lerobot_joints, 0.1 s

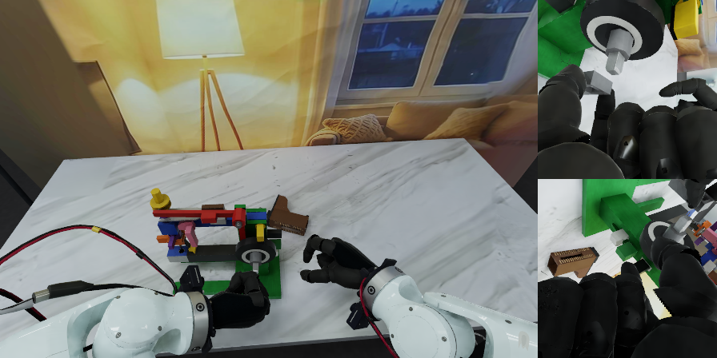R joints -80 -27 34 -125 1 21 -22, 365 -79 182, 17 93 -33, -96 23 17, 25, tips 15 -127 202, 26 -147 198, -1 -111 118, 8 -116 107, 22 -114 97. L joints -104 35 145 -125 147 -24 12, 347 36 153, 70 3 -71, 3 -100 -1, 22, tips -11 140 197, -2 160 189, -10 125 107, -2 127 93, 8 125 80. Camera 77 -4 704, 72 -1 -70, -4 -100 -2
{"right_j1.pos": -79.5, "right_j2.pos": -26.5, "right_j3.pos": 34.4, "right_j4.pos": -125.2, "right_j5.pos": 1.0, "right_j6.pos": 21.0, "right_j7.pos": -22.1, "right_grip.pos": 27, "right_thumb_x.pos": 14.8, "right_thumb_y.pos": -127.3, "right_thumb_z.pos": 202.0, "right_index_x.pos": 26.1, "right_index_y.pos": -146.6, "right_index_z.pos": 197.9, "right_middle_x.pos": -0.9, "right_middle_y.pos": -111.5, "right_middle_z.pos": 118.3, "right_ring_x.pos": 7.6, "right_ring_y.pos": -115.8, "right_ring_z.pos": 107.2, "right_little_x.pos": 22.1, "right_little_y.pos": -113.6, "right_little_z.pos": 96.5, "left_j1.pos": -103.9, "left_j2.pos": 35.2, "left_j3.pos": 144.8, "left_j4.pos": -125.1, "left_j5.pos": 147.4, "left_j6.pos": -23.8, "left_j7.pos": 11.9, "left_grip.pos": 25, "left_thumb_x.pos": -11.0, "left_thumb_y.pos": 140.4, "left_thumb_z.pos": 196.6, "left_index_x.pos": -2.3, "left_index_y.pos": 160.2, "left_index_z.pos": 188.7, "left_middle_x.pos": -10.5, "left_middle_y.pos": 125.1, "left_middle_z.pos": 107.2, "left_ring_x.pos": -1.6, "left_ring_y.pos": 126.9, "left_ring_z.pos": 92.6, "left_little_x.pos": 8.3, "left_little_y.pos": 124.8, "left_little_z.pos": 80.4}

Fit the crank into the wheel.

{"right_j1.pos": -79.5, "right_j2.pos": -26.5, "right_j3.pos": 34.4, "right_j4.pos": -125.2, "right_j5.pos": 1.0, "right_j6.pos": 21.0, "right_j7.pos": -22.1, "right_grip.pos": 29, "right_thumb_x.pos": 15.3, "right_thumb_y.pos": -127.6, "right_thumb_z.pos": 201.7, "right_index_x.pos": 26.2, "right_index_y.pos": -146.0, "right_index_z.pos": 197.6, "right_middle_x.pos": -0.9, "right_middle_y.pos": -111.5, "right_middle_z.pos": 118.3, "right_ring_x.pos": 7.7, "right_ring_y.pos": -115.8, "right_ring_z.pos": 107.2, "right_little_x.pos": 22.1, "right_little_y.pos": -113.6, "right_little_z.pos": 96.5, "left_j1.pos": -104.7, "left_j2.pos": 36.1, "left_j3.pos": 145.6, "left_j4.pos": -125.7, "left_j5.pos": 148.6, "left_j6.pos": -25.2, "left_j7.pos": 12.0, "left_grip.pos": 0, "left_thumb_x.pos": -11.7, "left_thumb_y.pos": 140.0, "left_thumb_z.pos": 196.8, "left_index_x.pos": -2.3, "left_index_y.pos": 160.2, "left_index_z.pos": 188.8, "left_middle_x.pos": -10.5, "left_middle_y.pos": 125.1, "left_middle_z.pos": 107.2, "left_ring_x.pos": -1.7, "left_ring_y.pos": 126.9, "left_ring_z.pos": 92.6, "left_little_x.pos": 8.3, "left_little_y.pos": 124.8, "left_little_z.pos": 80.3}
